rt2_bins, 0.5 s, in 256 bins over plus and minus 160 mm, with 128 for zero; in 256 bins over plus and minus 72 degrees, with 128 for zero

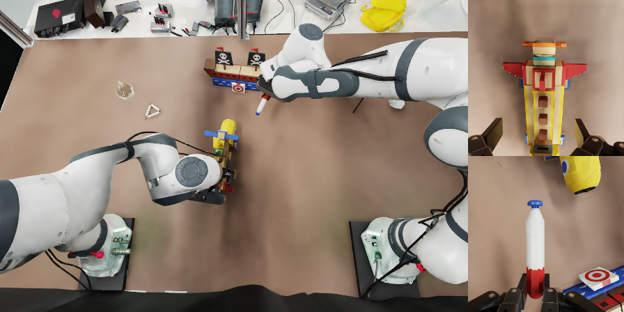R 547 -95 125, 6 25 -97, 41 88 25, 21. L 221 97 126, 25 -5 -97, 14 99 -2, 86. Camera 10 0 946, 31 4 -95, 1 -100 -4

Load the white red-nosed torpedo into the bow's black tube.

0 147 199 107 129 122 145 255 128 128 127 128 128 128 5
